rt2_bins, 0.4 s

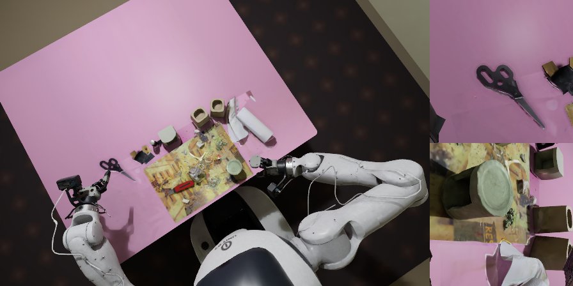R 249 -227 119, 45 81 -38, 59 6 81, 115. L 565 335 232, 80 -25 -54, -28 -96 3, 120. Camera 316 -76 1202, 11 -7 -99, -53 -85 0

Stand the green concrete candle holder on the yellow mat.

0 110 136 120 129 54 139 9 128 128 128 128 128 128 0
